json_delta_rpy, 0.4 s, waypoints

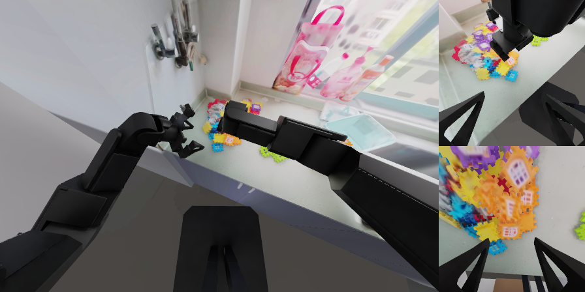R 556 -35 61, 12 0 -99, -32 -95 -4, 78. L 470 108 163, 34 -63 -70, -89 -46 -1, 99. Base. Camera 218 23 531, 51 0 -86, 1 -100 1

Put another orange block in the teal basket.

{"right": {"position": {"x": 17.0, "y": -6.8, "z": -7.1}, "rotation": {"roll": -0.9, "pitch": -0.9, "yaw": -0.6}}, "left": {"rotation": {"roll": 0.0, "pitch": -0.1, "yaw": 0.0}}}
